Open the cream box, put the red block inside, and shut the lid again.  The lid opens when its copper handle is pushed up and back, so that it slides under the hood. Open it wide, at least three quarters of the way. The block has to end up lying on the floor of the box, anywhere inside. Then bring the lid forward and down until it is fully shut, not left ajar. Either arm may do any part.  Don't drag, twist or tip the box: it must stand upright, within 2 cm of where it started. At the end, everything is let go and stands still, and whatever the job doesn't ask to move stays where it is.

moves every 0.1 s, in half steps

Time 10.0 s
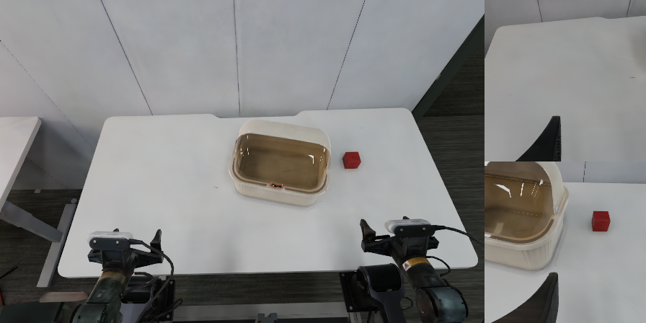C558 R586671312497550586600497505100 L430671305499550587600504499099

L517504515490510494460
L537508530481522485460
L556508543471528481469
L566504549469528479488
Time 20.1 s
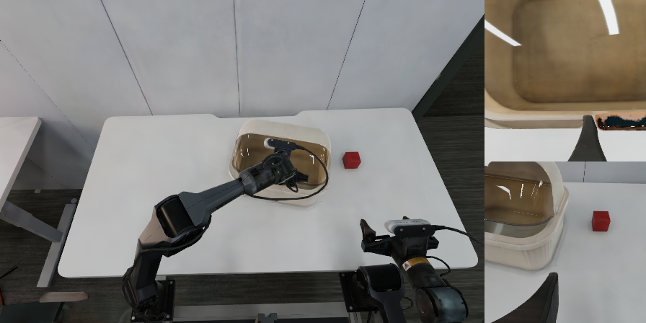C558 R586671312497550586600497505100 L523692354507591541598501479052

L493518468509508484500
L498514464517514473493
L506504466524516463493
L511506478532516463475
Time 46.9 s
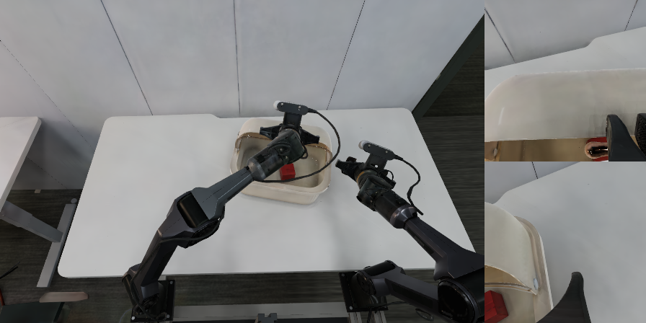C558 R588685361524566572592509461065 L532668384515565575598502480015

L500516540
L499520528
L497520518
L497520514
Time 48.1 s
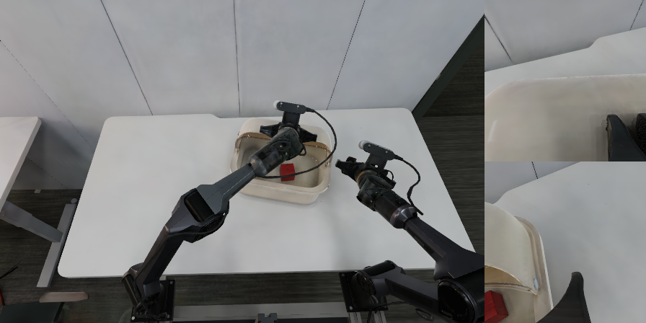C558 R588685361524566572592509461065 L532674389514565575598502480015

L494512504
L494510502
L494510502
L496510500
L496510500
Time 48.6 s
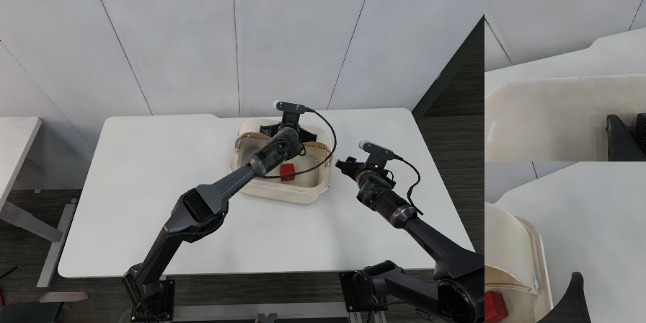C558 R588685361524566572592509461065 L532674389515565575598501479015

L496508500
L496508500
L496508500
L498508500
L498508500
L498506498
L498506500
L498506500
L498504500
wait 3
L498502492498500502500
L497502486
L495502474496500502500
L496504464492500504500
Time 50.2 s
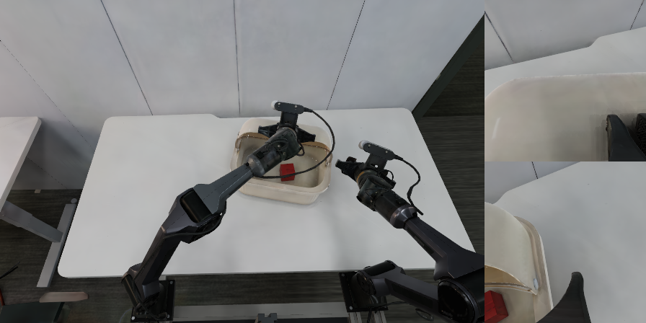C558 R588685361524566572592509461065 L531674388515565574598501480015

L494506454488500503500
L497508444486500505500
L497510436486500505500
L499514430484502503500
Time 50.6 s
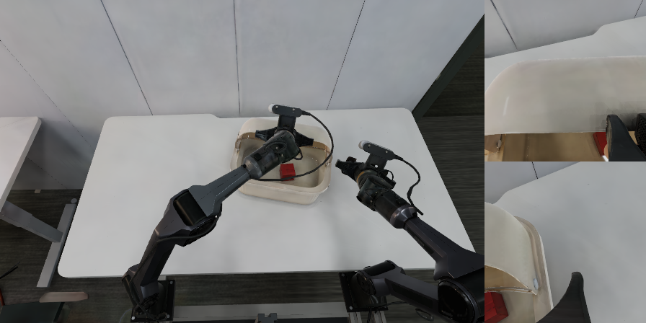C558 R588685361524566572592509461065 L528674382512570571598502481015

L499522426484502503500
L499524426484502503500
L501530428484502503500
L503532430486502503500
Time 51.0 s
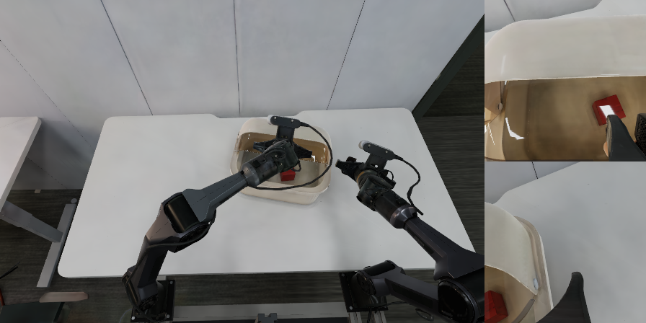C558 R588685361524566572592509461065 L526678372510576564598502481015

L503532436488504501500
L503538438488504501500
L503540442490504500500
L502540448492502500500
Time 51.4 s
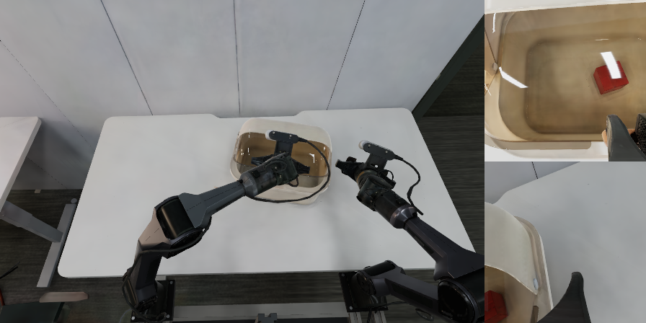C558 R588685361524566572592509461065 L524686361507582557598504481015

L506538458
L508536464500502494500
L511530472502504492500
L513520483506504490500
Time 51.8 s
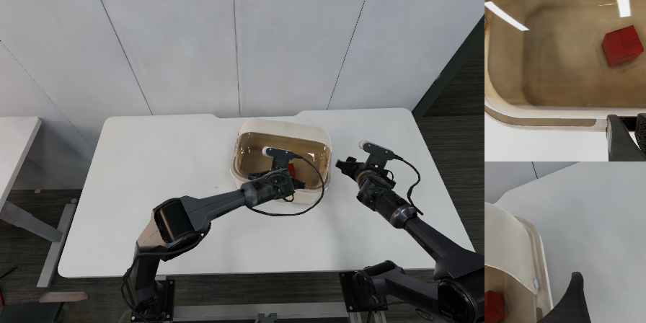C558 R588685361524566572592510461065 L521698354504585552598506483015

L521504489508506490500
L524492493511506488500
L526488499511508488500
L528490499511508488500
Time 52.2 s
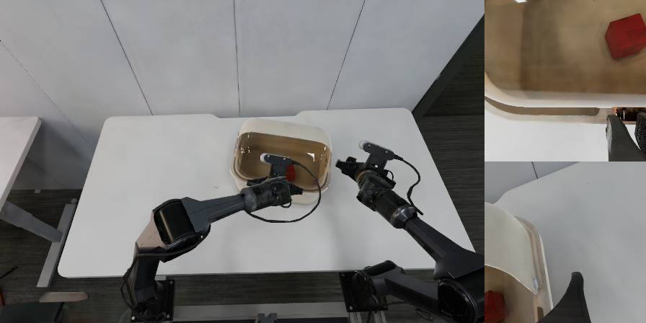C558 R588685361524566572592510461065 L520701353504585553599506484015

L526498497508508490500
L526504495506508490500
L526504497506508492500
L524502497504508494500
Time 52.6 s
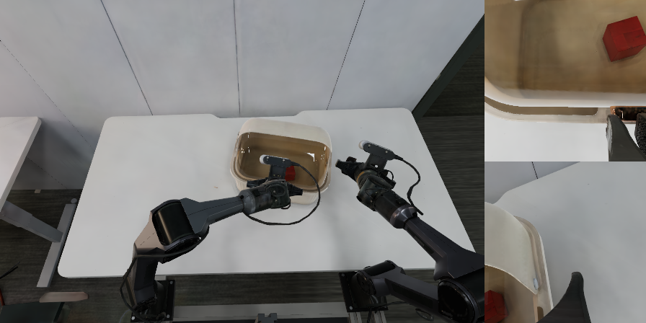C558 R588685361524566572592510461065 L520702353505584555599504484015

L524502497504508494500
L524502499504508496500
L524478491501516486522
L523452485497522476522
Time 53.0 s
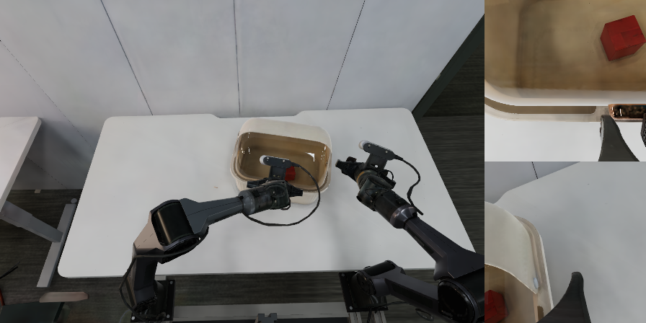C558 R588685361524566572592510461065 L521702351508584554598502481030

L521424479496528466540
L517390481500528458540
L518400493506520466531
L518428501507512476512
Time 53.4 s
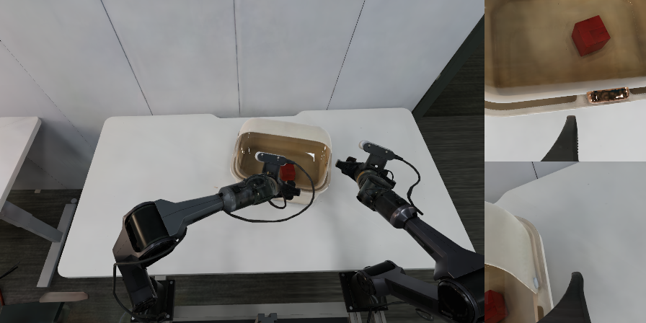C558 R588685361524566572592510461065 L522694348526584548595488471076

L516454505507506486500
L512462503506504490500
L514460505508504490500
L514460505508504490500
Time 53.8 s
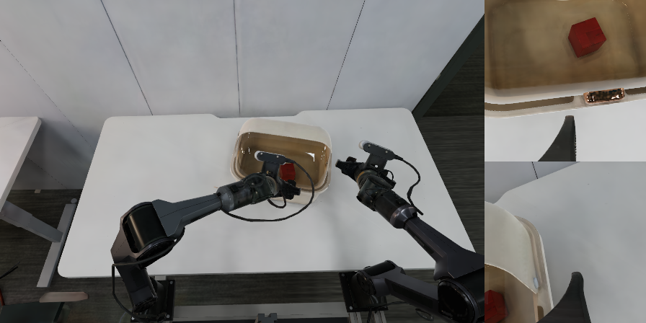C558 R588685361524566572592510461065 L522693348528583548594485470079

L512466505506504492500
L510474504506502494500
L506484504
L504490502
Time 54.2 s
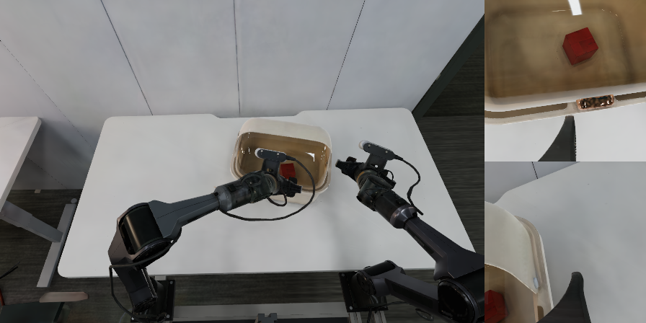C558 R588685361524566572592510461065 L523689349531581549593483469079

L502496500
hold
hold
hold
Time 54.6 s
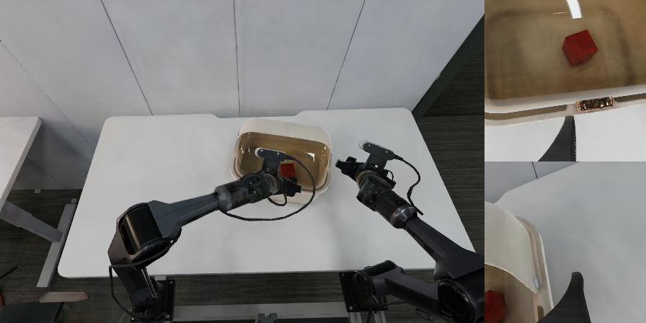C558 R588685361524566572592510461065 L523689349531581550593483469079

hold
hold
hold
hold
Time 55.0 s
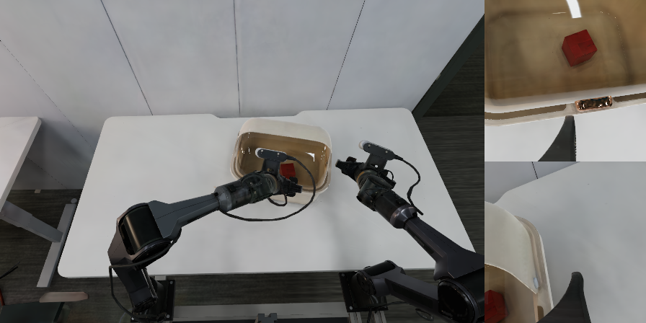C558 R588685361524566572592510461065 L523689349531581550593483469079

hold
hold
hold
hold
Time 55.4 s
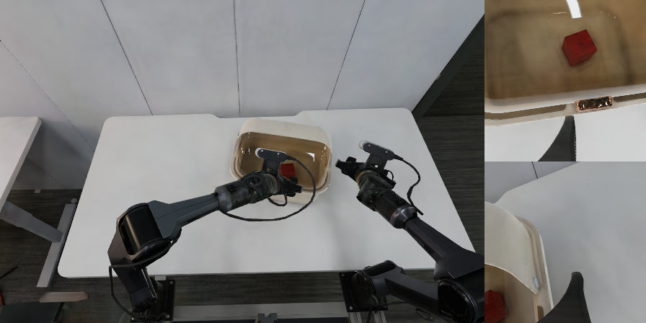C558 R588685361524566572592510461065 L523689349532581550593483469079

hold
hold
hold
hold
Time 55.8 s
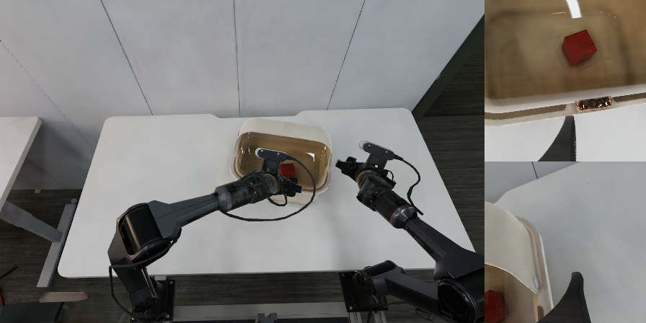C558 R588685361524566572592510461065 L523689349532581550593483469079

done
